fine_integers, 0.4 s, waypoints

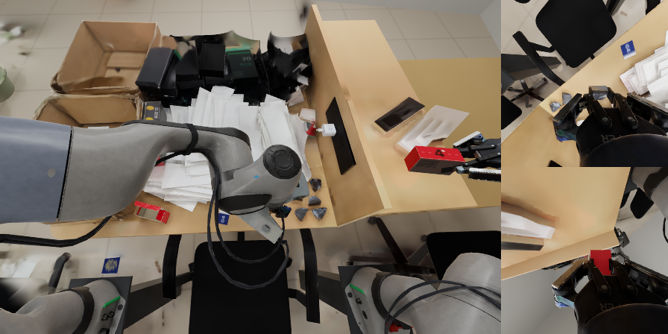R 316 -534 338, 3 82 -57, -94 21 25, 33. L 266 -101 130, -2 -2 -100, 61 79 -2, 39. Camera 124 -26 793, 40 -4 -92, -4 -100 3
31620,-53398,33797,-13650,19473,9917,3270,26634,-10128,13045,-10074,-29629,314,3862

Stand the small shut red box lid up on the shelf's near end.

31790,-57947,29858,-14935,16830,9200,0,25979,-17506,7763,-10228,-29652,16,0
